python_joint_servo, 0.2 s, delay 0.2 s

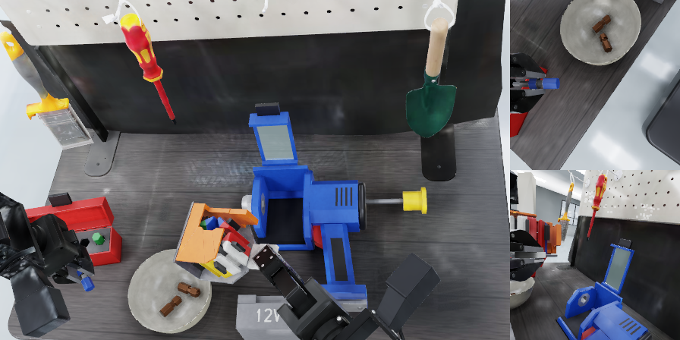R joints -22 -44 77 -96 -122 -20 16, 429 -48 165, 72 67 -17, 1 -27 -96, 7. L joints -42 50 -71 -86 -41 -16 -59, 431 244 97, 12 -7 -99, -58 81 -12, 13. Camera 154 -200 856, 49 23 -84, 12 -97 -19
right.servo_j([-0.377, -0.771, 1.340, -1.673, -2.130, -0.343, 0.288])
right.gripper.move(0.007)
left.servo_j([-0.726, 0.870, -1.244, -1.500, -0.712, -0.286, -1.028])
left.gripper.move(0.013)

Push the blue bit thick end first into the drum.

right.gripper.move(0.000)
left.servo_j([-0.649, 1.036, -1.224, -1.870, -0.933, -0.124, -0.906])
left.gripper.move(0.000)
